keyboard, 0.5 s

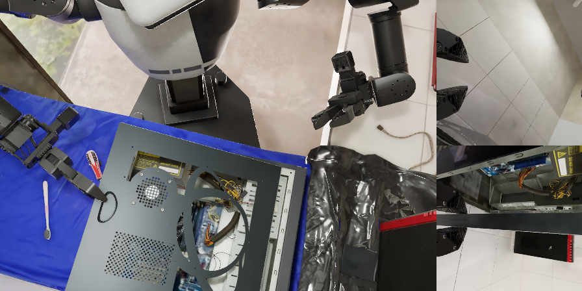R -275 906 162, 80 20 -57, 22 -97 -3, 18. L 254 852 329, -61 -51 -61, -71 69 14, 35. Camera 1202, 0 95 31, 100 0 0

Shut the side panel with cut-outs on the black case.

R> a6 f24 w1 k1 l3 x18 L> a1 f1
